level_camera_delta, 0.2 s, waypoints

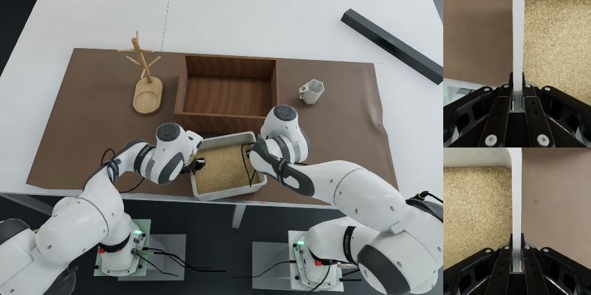R 152 1046 449, -12 99 -2, 97 12 19, 9. L -110 1052 399, 11 99 1, 97 -11 20, 9. Camera 1139, 0 90 43, 100 -1 0

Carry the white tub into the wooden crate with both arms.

R498496503500500500491 L500491501502500499491
